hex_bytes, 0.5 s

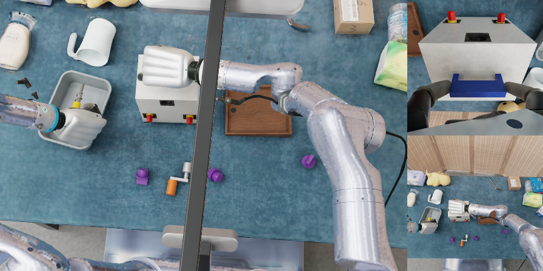R -79 1029 468, 1 95 31, -100 0 2, 68, tips 1 90 126, -10 149 141, -17 88 82, -34 80 76, -54 84 76. L -307 1128 406, -38 73 57, 74 61 -28, 15, tips -10 102 116, 7 116 145, 12 80 78, 30 77 73, 48 81 67. Camera 1221, 0 95 30, 100 0 0

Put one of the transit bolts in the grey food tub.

800800800800800800C328008008008008008008008008008008008008008008007B67119FD8BE785966FFF800800800800800800800800800800800800800800800
